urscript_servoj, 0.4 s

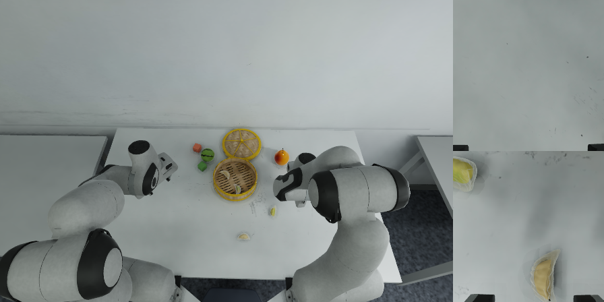R joints 7 15 -3 -151 3 165 -51, 425 -281 63, 0 0 -100, 99 11 0, 51. L joints -11 -20 13 -159 7 139 -4, 372 313 211, 0 0 -100, 72 -69 0, 78. Camera -115 1 1185, 56 3 -83, 2 -100 -2
servoj([0.1207, 0.2579, -0.0610, -2.6271, 0.0549, 2.8789, -0.8893]) # right
rq_move(89) # right
servoj([-0.1858, -0.3491, 0.2320, -2.7766, 0.1168, 2.4338, -0.0751]) # left
rq_move(0) # left

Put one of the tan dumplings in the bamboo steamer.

servoj([0.1056, 0.3808, -0.0415, -2.5732, 0.0663, 2.9510, -0.8957]) # right
rq_move(84) # right
